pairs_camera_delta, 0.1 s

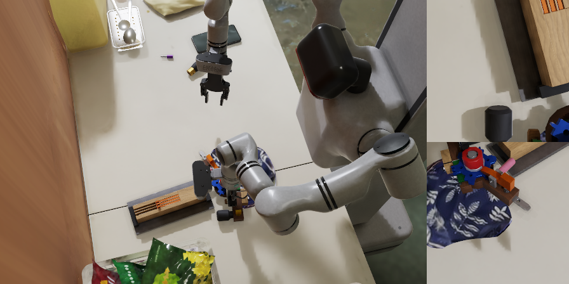R 3 -134 1508, -4 73 69, -97 -18 14, 43. L 50 164 1419, 1 45 89, -9 -89 45, 16. Camera 1385, 0 -45 -89

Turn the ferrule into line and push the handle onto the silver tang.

R: position x=-2 y=-26 z=+12 rotation rx=+2.3 ry=+2.9 rz=+2.8 grip=-1
